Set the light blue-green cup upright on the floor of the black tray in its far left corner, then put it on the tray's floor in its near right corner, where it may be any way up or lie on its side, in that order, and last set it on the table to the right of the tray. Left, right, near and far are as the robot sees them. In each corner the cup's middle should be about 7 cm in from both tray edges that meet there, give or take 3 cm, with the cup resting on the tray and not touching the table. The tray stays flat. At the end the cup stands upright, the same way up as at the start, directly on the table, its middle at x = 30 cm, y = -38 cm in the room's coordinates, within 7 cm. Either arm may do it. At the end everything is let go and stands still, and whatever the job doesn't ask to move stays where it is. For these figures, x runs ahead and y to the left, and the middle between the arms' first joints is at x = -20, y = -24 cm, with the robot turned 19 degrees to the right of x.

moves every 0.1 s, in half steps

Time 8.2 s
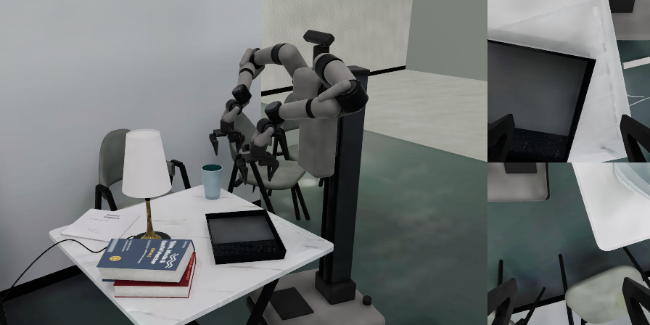C519 R486667750498600501405499467089e519579819 L514665665498600500594502533089e582580629

R497496518 L491498513500502500492
R489488537 L484496529500504500492
R480478582 L466492561500508500486
R476472608 L456492579500512500490
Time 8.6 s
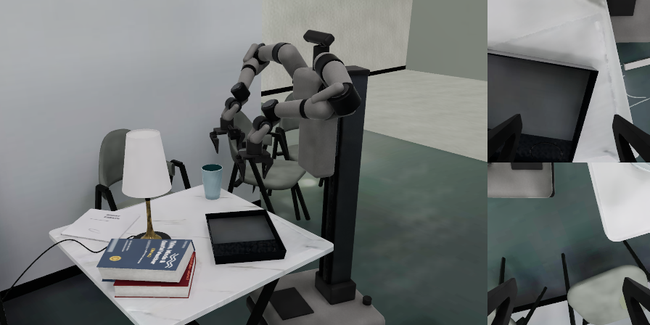C519 R487666759501600500406501466089e526573823 L509664672498600499595502530074e575582631

R464462635502504506500e602414527 L441492605502516500486e394520530
R462460643502504506500e601424517 L436492613500518500491e383516545
R466460633502506506500 L429490620500520504487
R468462613503504508500 L431494621500520502491
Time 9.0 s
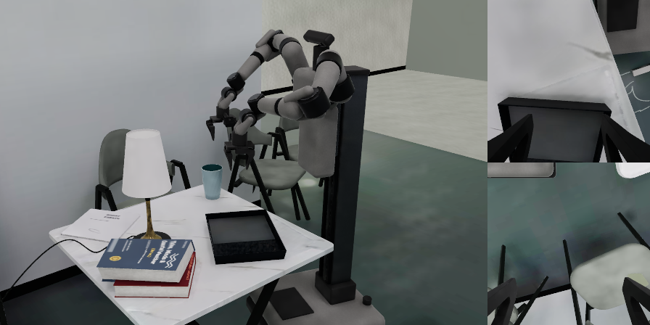C519 R482661784500600500406500467089e543560826 L496663693498600500598502519055e554587639

R480474580 L438500617500518500489
R484480557 L438498617500520500494
R486484527 L447500602500518500500
R489488513 L456500589500516500500
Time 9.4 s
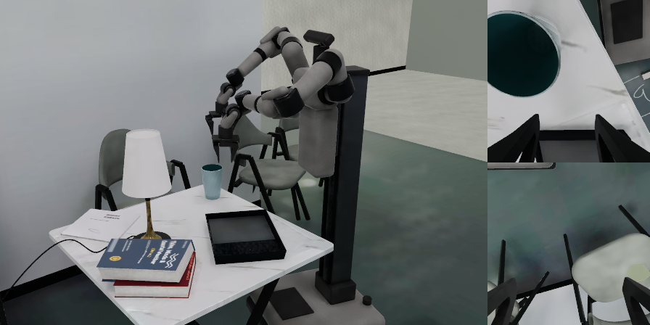C519 R480659793499600500405500468089e548558827 L484663712497600499600503509046e537590653

R490492505 L473500566502512500500
R490492505 L483500545500508500500
R490492505 L494500523
R490492505 L499500510
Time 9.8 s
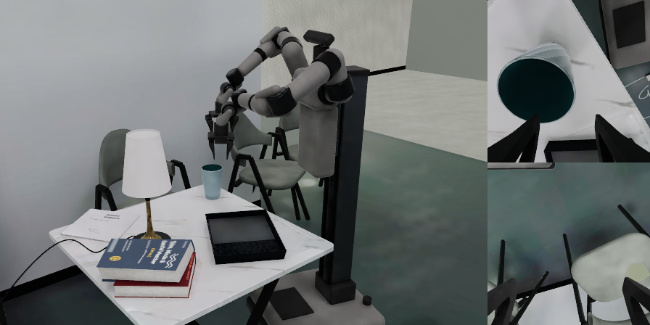C519 R480658793499600500405499467089e548558827 L480663719497600499600503505046e533590659

R494494504 L504502506
R496496502 L504502506
R496498502 L502502506
L502502504
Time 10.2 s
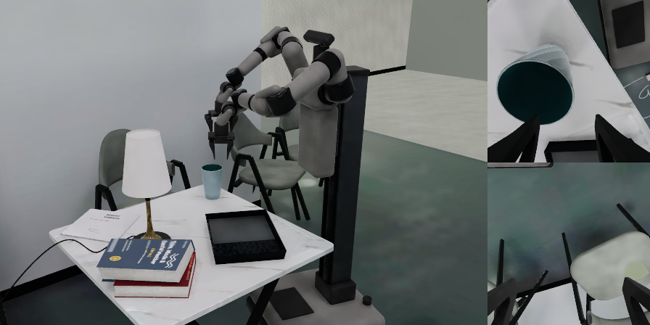C519 R479658793498600501405499468089e548558827 L480663720497600499600503505046e532590659

hold
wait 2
L502516500
L502532498
L502542500
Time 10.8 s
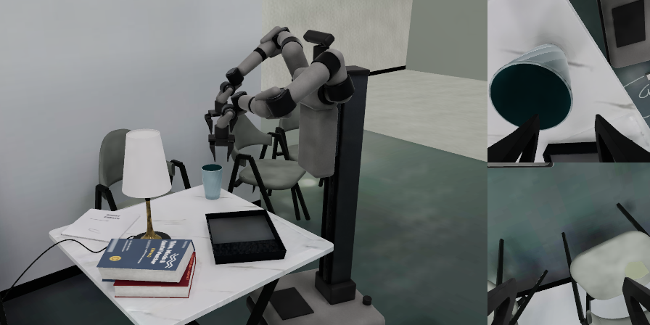C519 R479658794498600501405498468089e548558827 L481666719498600499600503505046e532592659

L500542502
L498536504
L498532502
L498530502
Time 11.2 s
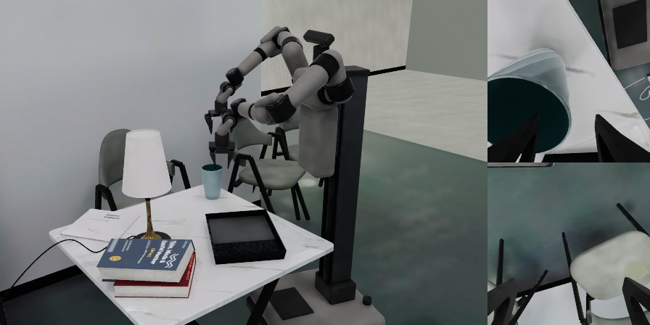C519 R479658794498600501405498468089e548558827 L481673719498600499600502505046e532597660

L498530502
L500528504
L498526504
L498516504
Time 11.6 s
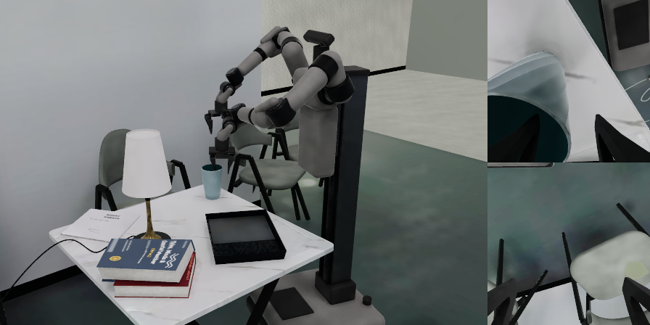C519 R479658794498600501405498468089e548558827 L481678719498600499600502505046e533600660

L498506502
hold
hold
hold
hold
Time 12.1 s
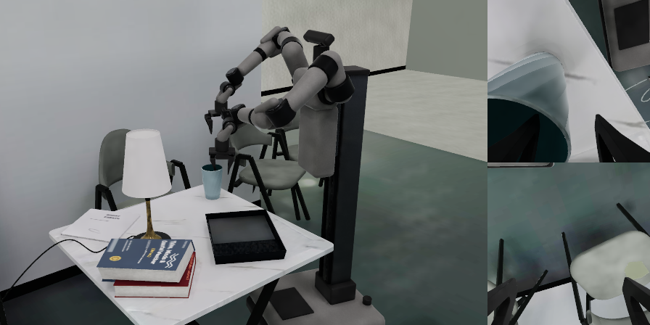C519 R479658794498600501405498468089e548558827 L481678719498600499600503505046e533600660

hold
hold
L500500502502500500460
L500500500502500500460
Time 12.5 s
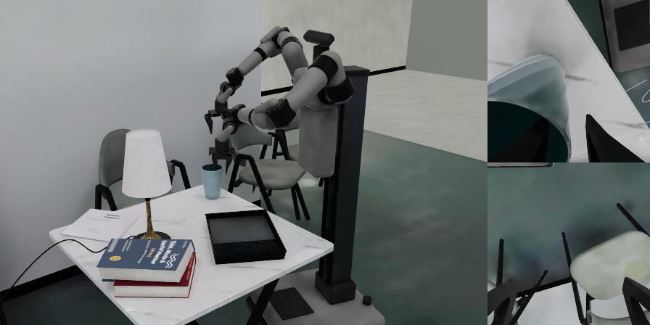C519 R479658794498600501405498468089e548558827 L481679720497600499600503504021e533600660

L500500498500500500470
L500500498500500500490
L498500498500500500495
L500500498500500500495
L500500500500500500495
L500482496
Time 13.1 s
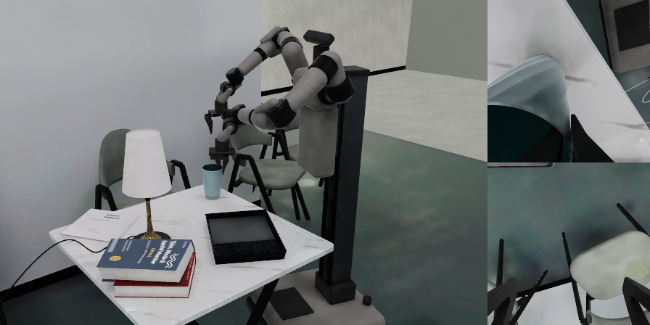C519 R479658794498600501405498468089e548558827 L481679720497600500600503504006e533600660

L500466496
L502436474500496500495
L503412456500492502495
L507434407496490502495
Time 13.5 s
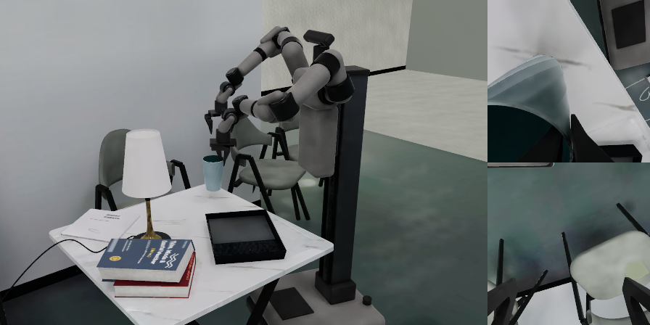C519 R479658794498600501405498468089e548558827 L482667715496600501600504505006e537593654

L517468376496490500495
L526492358498488496495
L524496358500488498495
L524494366500490500495
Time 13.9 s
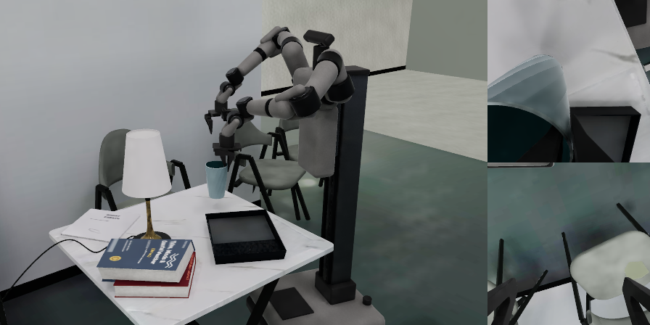C519 R479658794498600501405498468089e548558827 L487664688497600499599503511006e552586640

L524496366498488500495
L524498366498486500495
L524498366500488500495
L526500366500488500495
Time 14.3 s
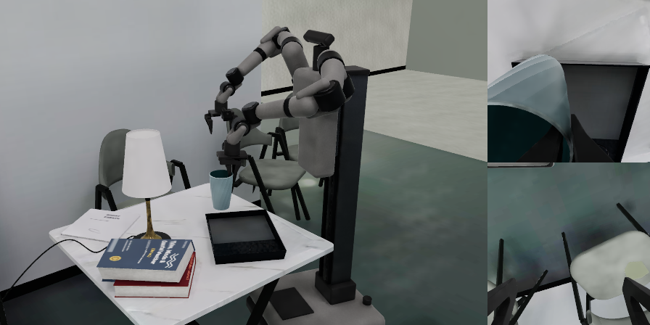C519 R479658794498600501405498468089e548558827 L492664662497600499598503518006e568580633

L526500362500486500495
L526500364500486500495
L526500366498488500495
L526500368498490500495
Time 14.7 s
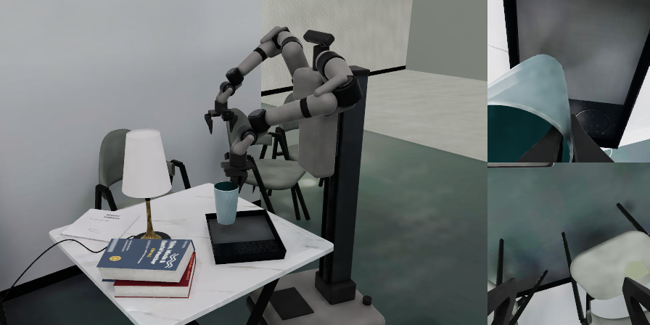C519 R479658794498600501405498468089e548558827 L497664635497600499597503525006e579576630

L526500368500490500495
L524510388500490500495
L521522408500492498495
L512532451
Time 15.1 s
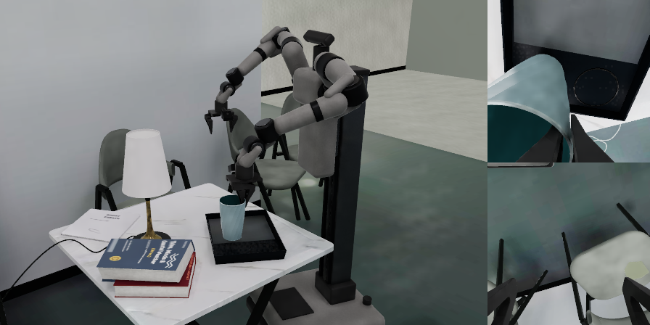C519 R479658794498600501405498468089e548558827 L502666614498600499595503531006e583576630

L504530478
L496516498
L490504503
L492496497
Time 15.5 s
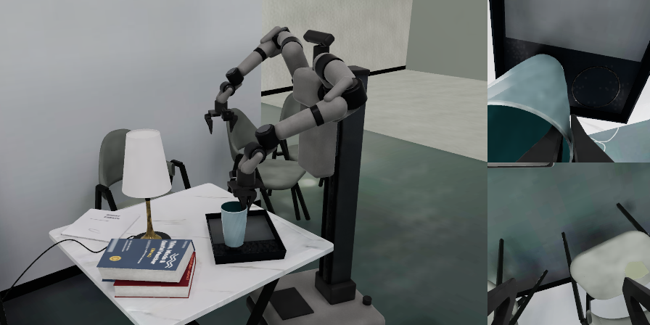C519 R479658794498600501405498468089e548558827 L502669613498600499595502531006e583578629

L494496498
L494498500
L494498498
L494498500
hold
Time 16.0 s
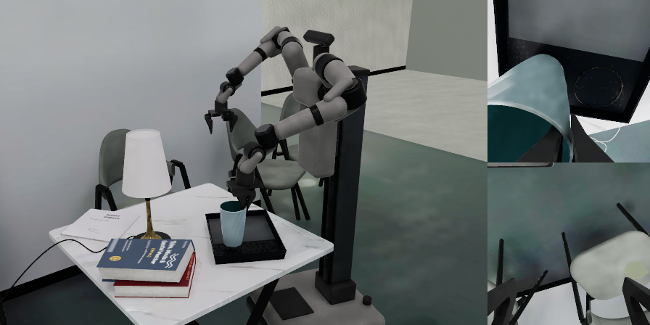C519 R479658794498600501405498468089e548558827 L502669612498600499595502531006e582578629

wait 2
L500510500
L500518498
L502524500
L502524502
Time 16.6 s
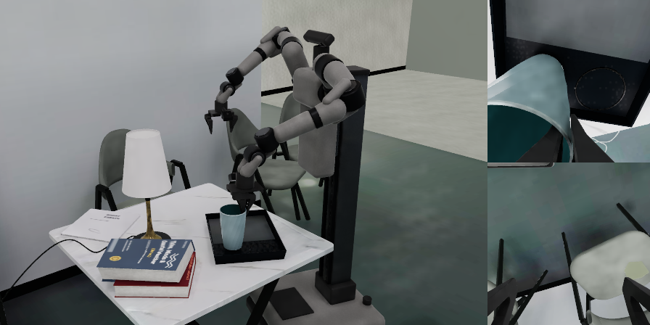C519 R479658794498600501405498468089e548558827 L501672612497600499595503531006e581579629

L500518504
L502514502
L502508502500498500540
L502504500500498500540
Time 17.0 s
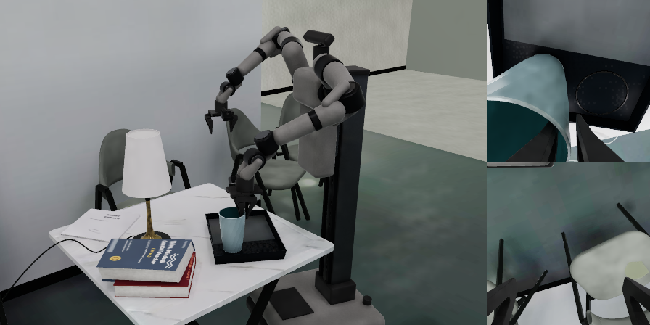C519 R479658794498600501405498468089e548558827 L501674612497600499595503531025e581581629

L502502502500500500531
L502502502502500500511
L504504502
L504504502
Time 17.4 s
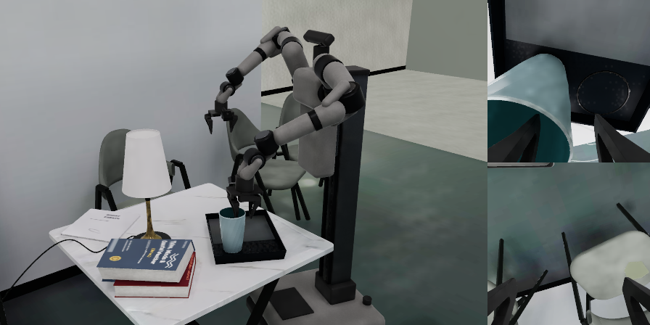C519 R479658794498600501405498468089e548558827 L501674612497600499595504531045e581581629

L504502502
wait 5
L502502500500500498460
L502502500500500500460
L500500500500500500470
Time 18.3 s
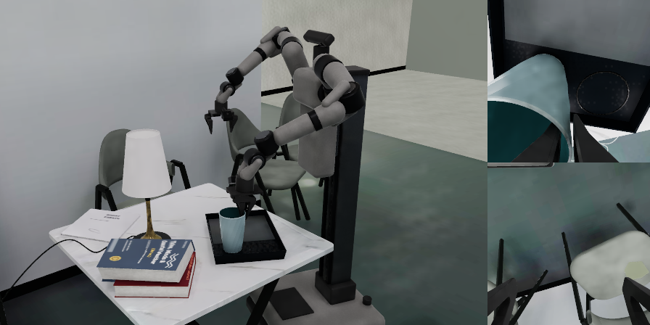C519 R479658794498600501405498468089e548558827 L501674612497600499595504531008e581581629

L500500500500500500491
L500500500500500500495
L500500500500500500495
L500500500500500500495
L500484504
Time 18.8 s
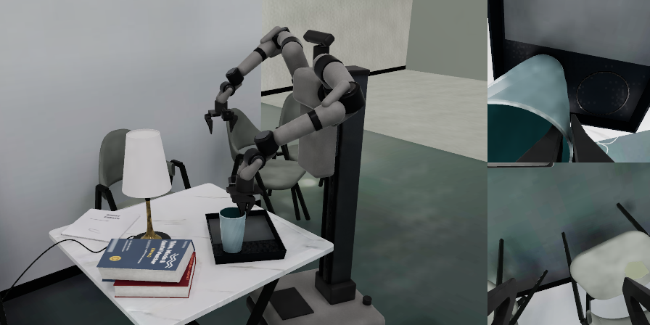C519 R479658794498600501405498468089e548558827 L501674612497600499595503531006e581580629

L503468510
L515456543
L523448568496502500495
L533466600
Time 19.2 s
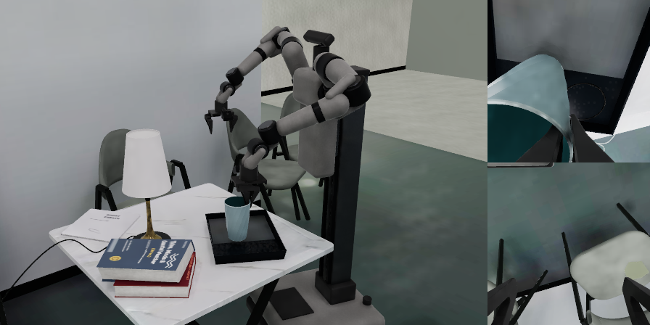C519 R479658794498600501405498468089e548558827 L506668624498600499596502529006e586575630

L538482610498502502495
L540494613500504502495
L536494608
L524502580496504504495
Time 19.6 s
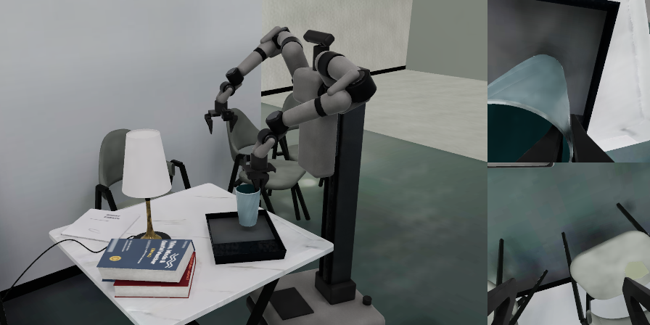C519 R479658794498600501405498468089e548558827 L515669648499600500596501527006e589573631

L514514559498504504495
L506522528498502504495
L501524518498504502495
L503524510
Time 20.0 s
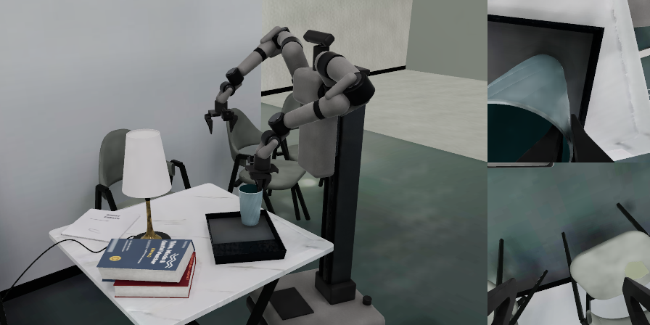C519 R479658794498600501405498468089e548558827 L517673654497600500597502525006e588574631

L498518504
L496508498
L498502496
L498500496
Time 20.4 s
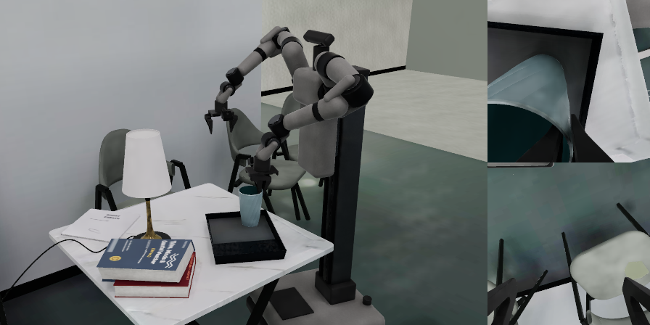C519 R479658794498600501405498468089e548558827 L517674655497600500597503525006e587576631

L498500496
L498500496
L498500496
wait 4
L500500500500500500540
L500500500500500500540
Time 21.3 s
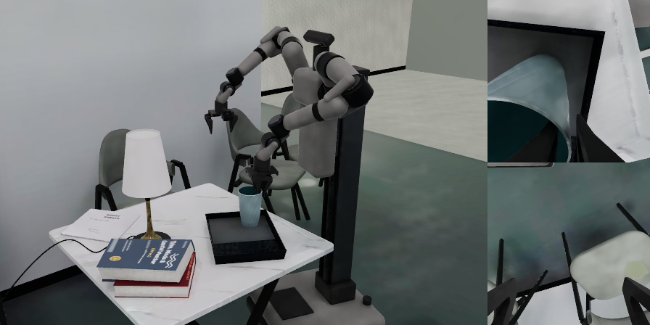C519 R479658794498600501405498468089e548558827 L517674655497600500597503525025e587576631

L500500500500500500531
L500500500500500500511
hold
hold
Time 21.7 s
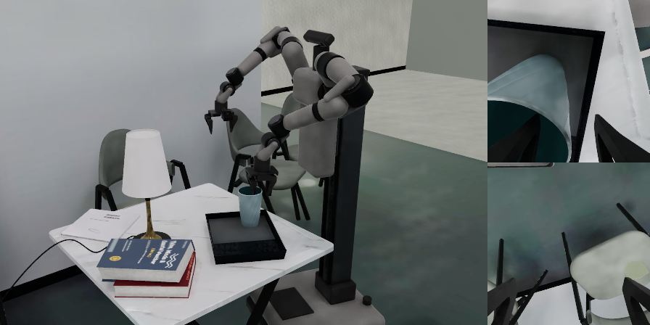C519 R479658794498600501405498468089e548558827 L516674655497600500597503525045e587576631

hold
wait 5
L500500500500500500460
L500500500500500500460
L500500502500500500470
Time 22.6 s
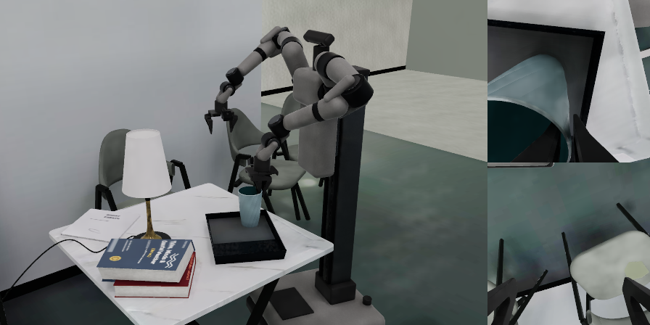C519 R479658794498600501405498468089e548558827 L516674655497600499597503525008e587576631

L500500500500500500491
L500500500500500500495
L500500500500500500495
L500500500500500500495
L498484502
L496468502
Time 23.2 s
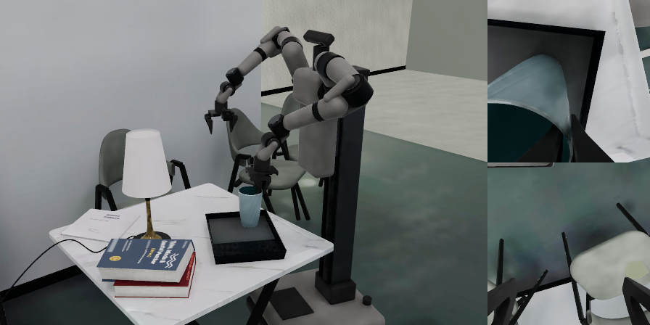C519 R479658794498600501405498468089e548558827 L516673655497600499597503524006e586576631

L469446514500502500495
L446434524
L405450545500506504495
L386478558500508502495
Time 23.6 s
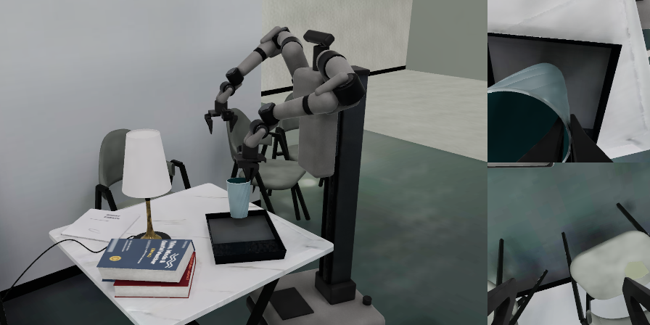C519 R479658794498600501405498468089e548558827 L503664660497600498597504523003e578576632

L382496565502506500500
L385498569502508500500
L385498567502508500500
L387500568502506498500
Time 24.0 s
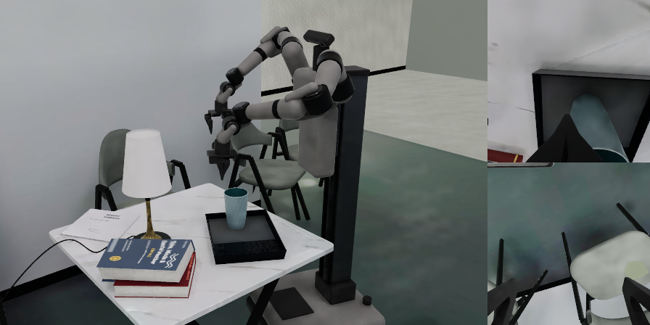C519 R479658794498600501405498468089e548558827 L480664671497600498598503519000e558584636

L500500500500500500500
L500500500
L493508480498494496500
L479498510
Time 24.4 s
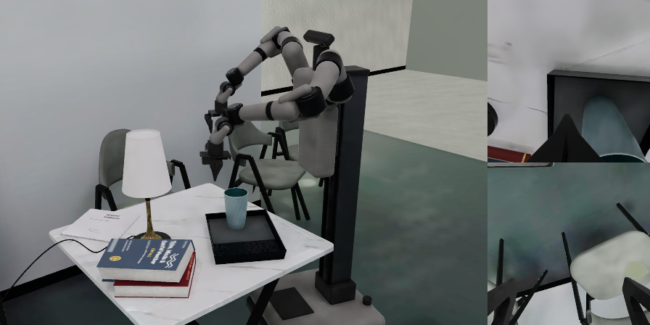C519 R479658794498600501405498468089e548558827 L476665670496600497598504520000e554586638

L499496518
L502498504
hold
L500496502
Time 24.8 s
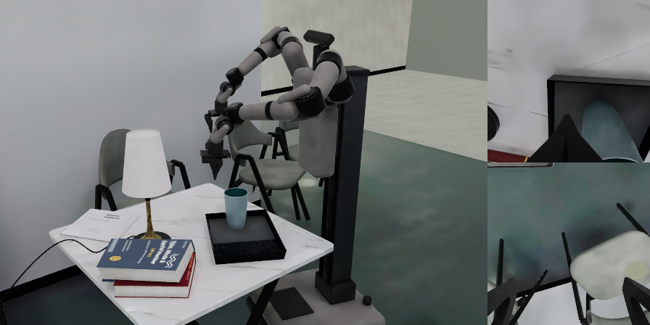C519 R479658794498600501405498468089e548558827 L476665671496600497598504519000e553586639

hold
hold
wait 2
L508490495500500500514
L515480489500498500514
